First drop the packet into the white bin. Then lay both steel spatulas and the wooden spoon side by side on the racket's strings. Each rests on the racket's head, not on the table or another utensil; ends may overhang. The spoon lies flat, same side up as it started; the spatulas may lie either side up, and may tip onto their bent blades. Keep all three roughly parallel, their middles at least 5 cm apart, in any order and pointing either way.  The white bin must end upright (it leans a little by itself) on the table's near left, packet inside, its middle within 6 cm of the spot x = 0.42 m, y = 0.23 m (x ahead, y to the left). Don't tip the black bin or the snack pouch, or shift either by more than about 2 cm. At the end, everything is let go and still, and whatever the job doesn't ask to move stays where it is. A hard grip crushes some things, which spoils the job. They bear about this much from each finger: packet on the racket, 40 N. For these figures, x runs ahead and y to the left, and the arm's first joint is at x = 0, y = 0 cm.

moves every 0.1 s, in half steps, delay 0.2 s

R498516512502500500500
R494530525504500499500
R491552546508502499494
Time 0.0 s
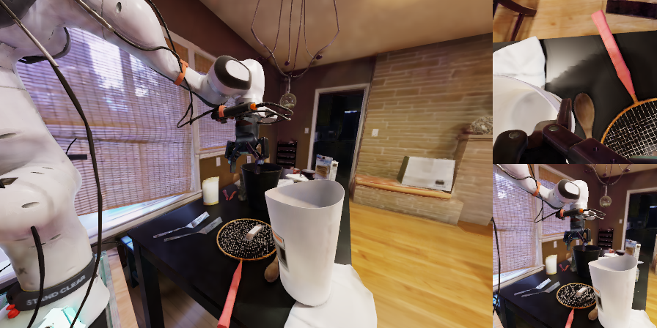C513 R499537363494595468418514555089e400453325

R487568561512502498494
R487572563512502498495
R485576563512504496500
R485576563512504496500
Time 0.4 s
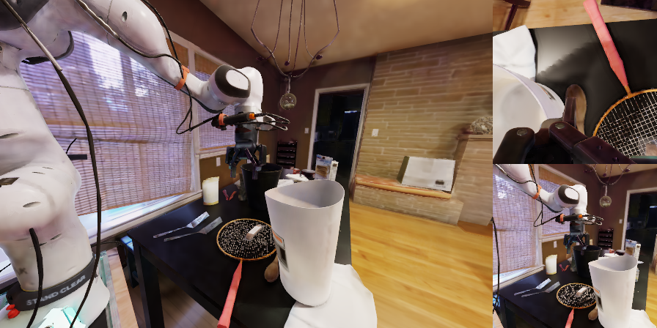C513 R497544370495596472417512555083e401453327

R484576565514504496500
R484576565514504498493
R486576567512504498493
R488576565512504498494
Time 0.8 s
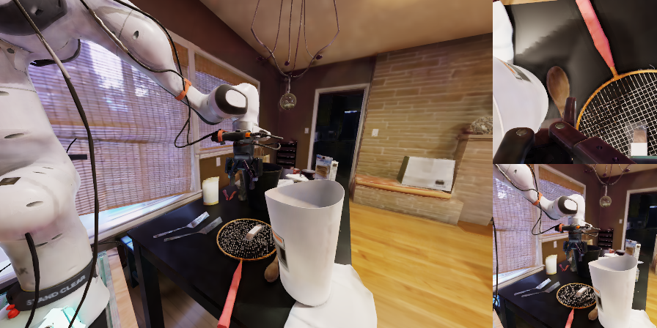C513 R496556379496597477418510556082e404454330

R492578566512504498500
R496580567512504498500
R498580567512504498500
R506580566514504498492
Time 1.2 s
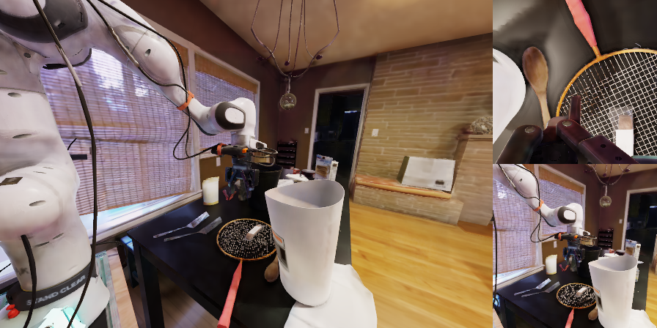C513 R494568389497598483418507557076e408455334

R512580565514504496492
R518578562514504496494
R529576558514504498500
R541576554514504498500
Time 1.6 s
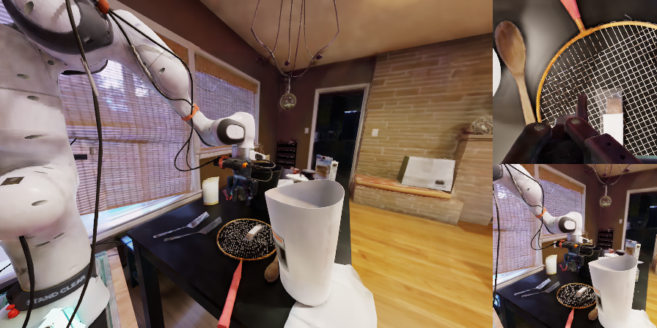C513 R496580398498599489419505558067e414457340

R551572553514504498500
R559572554514502498500
R563572553514500498500
R563572553512500498500
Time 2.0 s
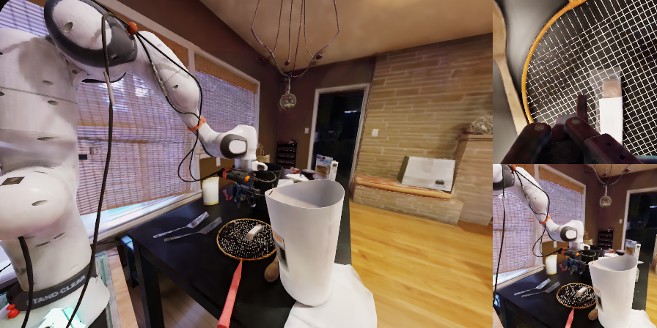C513 R500590404499600495420503560067e420461346

R549552541508500501500
R541548540
R534542539
R530538540
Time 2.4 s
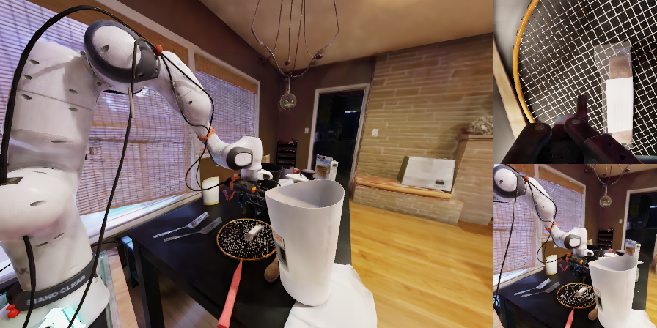C513 R506599409500600498421501561067e427466352

R526536537
R523532533
R520524527
R518518524
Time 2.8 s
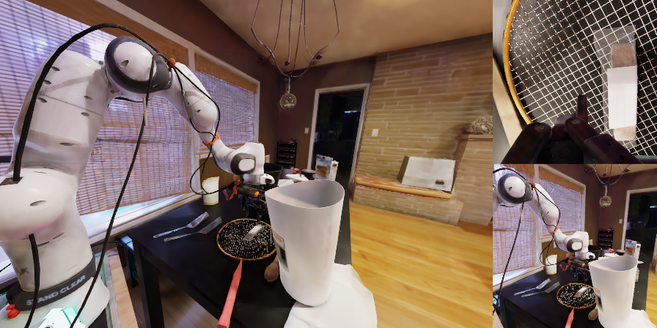C513 R509605414500600498421501561067e431470357

R515516522
R515514522
R514516522
R514516522
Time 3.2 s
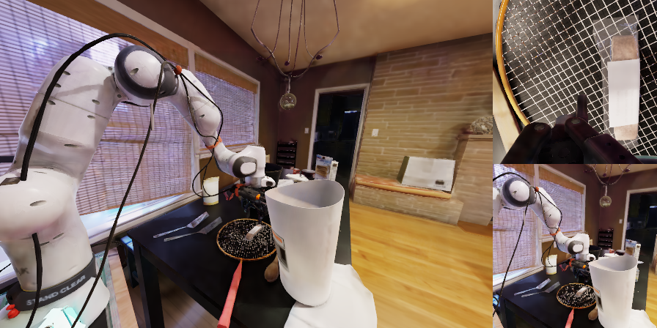C513 R509608415499600498420501561067e433472358

R511512519
R510508515
R510502513
R510498511
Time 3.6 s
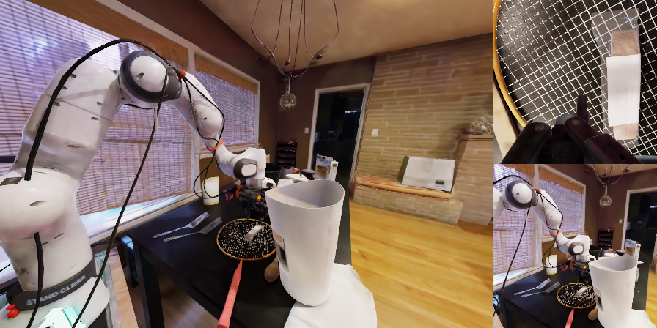C513 R510610416499600498420500560067e434474360

R508498511
R507498509
R505500505
hold
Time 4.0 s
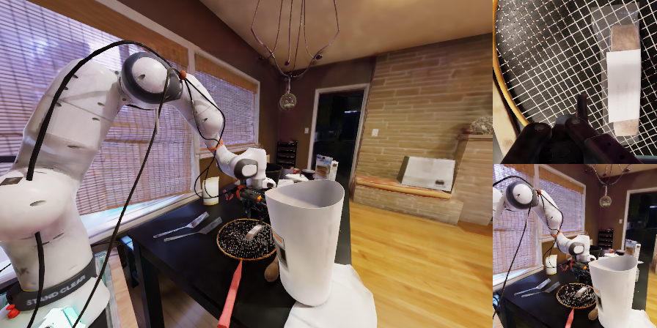C513 R511609418500600499421500561067e435474360

hold
hold
hold
hold
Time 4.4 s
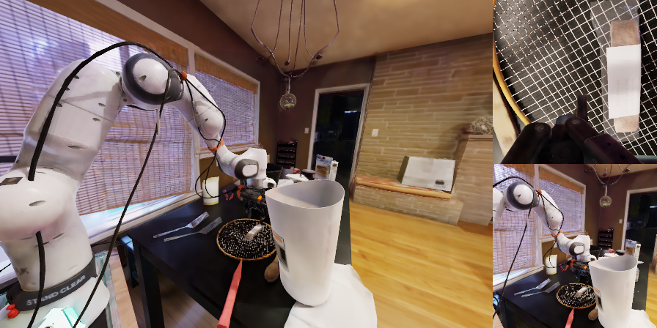C513 R511610418499600500421500561067e435475360

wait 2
R498516500500498500500
R498530500500494500500
R496550501500492500500
R496564501500492500500
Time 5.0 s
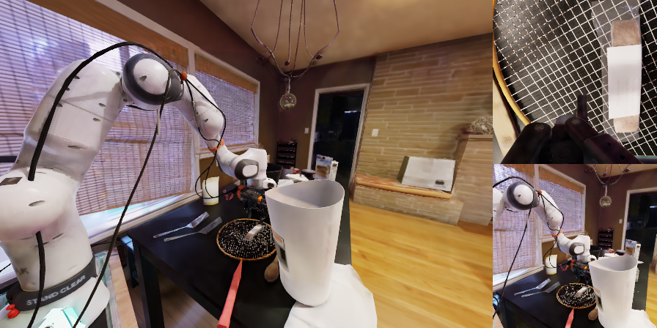C513 R511611418500600500420500560067e436475361

R498570502500490500500
R498572502500490500500
R500558502500492500500
R503546504500494498500
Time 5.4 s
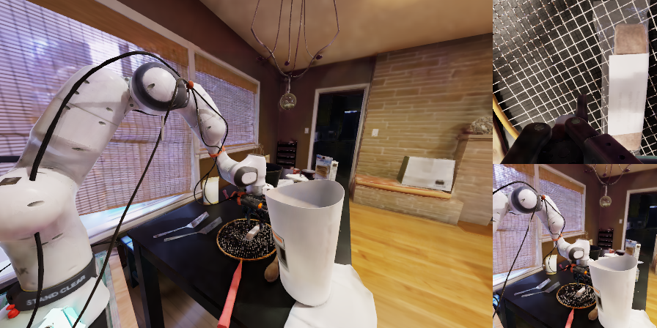C513 R510621418499600500417499556067e439480363

R505526503
R505512503
R502502502500498500460
R502498502500498500460
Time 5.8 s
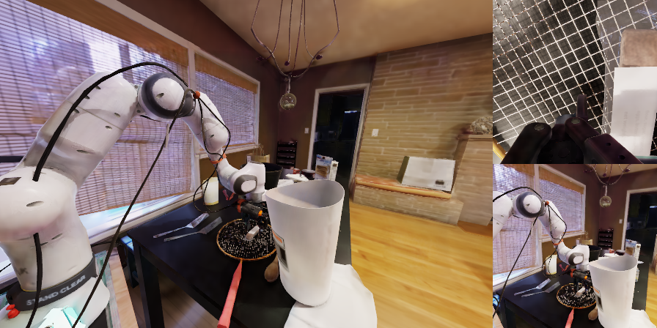C513 R510626419500600500416500554066e441482365

R502498500500498500460
R500498498498500500460
R500500498498500500460
R498500498498500500463
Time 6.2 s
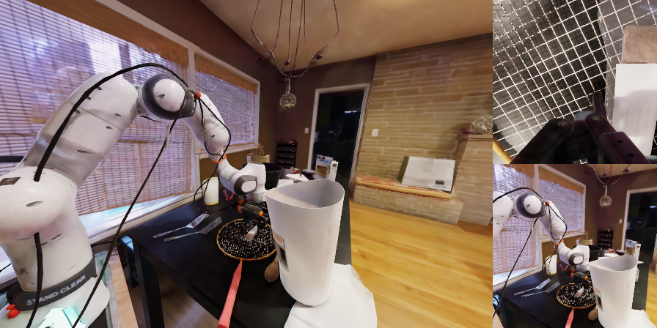C513 R511626419500600501416500554038e441483365

R498500498498500500463
R498500498498500500463
hold
hold
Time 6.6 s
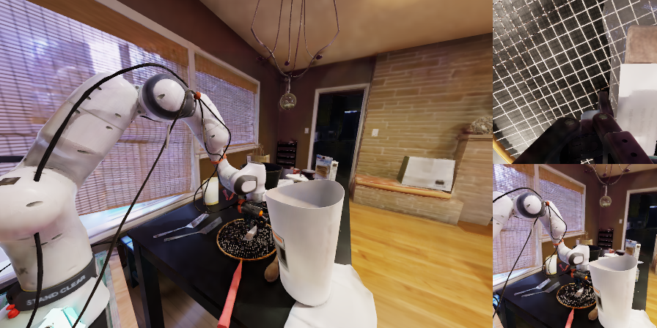C513 R511626419500600500416500554037e441483365

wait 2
R498484498
R500468498
R500436498
R500408498
R497398496
R495398493
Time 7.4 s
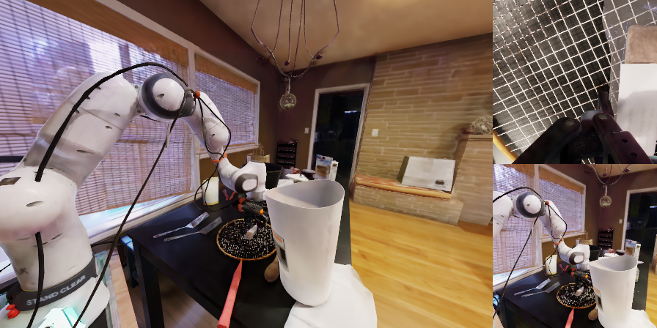C513 R511622419499600500415499553037e440481364

R493428491
R490456487
R490480485
R488492486
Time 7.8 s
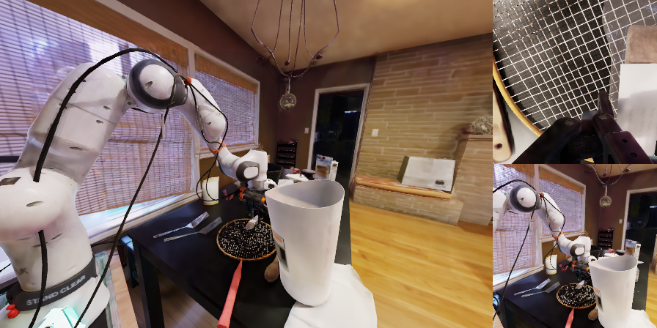C513 R512611420499600500415499553037e437476361

R488494486
R490492485
R492490487
R495488491
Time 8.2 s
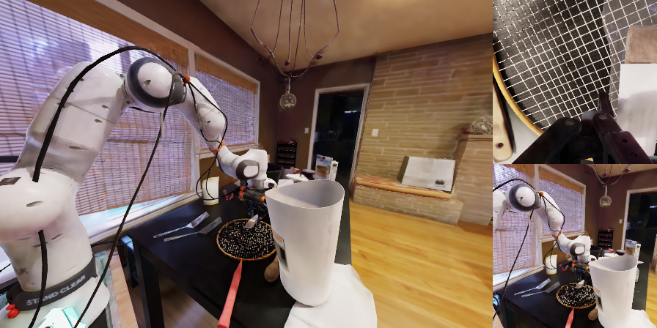C513 R511611420499600500415499553037e436476360

R497490496
R498494500
R500498502
R502502502
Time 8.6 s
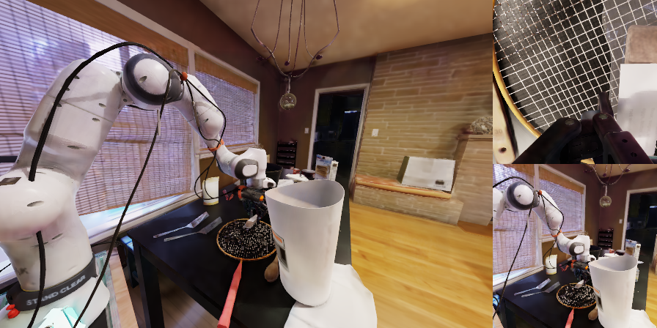C513 R510609418499600499416500554037e435474360

R504504501
R504504501
R504504501
R505504503
